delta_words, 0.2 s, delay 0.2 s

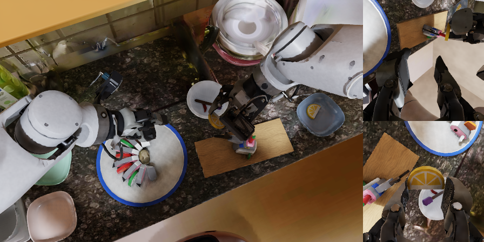R 97 646 236, -55 80 -25, -72 -30 63, 49. L -54 594 200, 66 71 25, 67 -71 22, 31. Camera 812, 0 94 33, 100 0 0

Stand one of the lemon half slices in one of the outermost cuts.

R left 46 up 5 near 8 tipnear 9 cw 10 tipleft 3 close 42 L right 27 down 5 away 10 tipnear 1 ccw 1 close 1
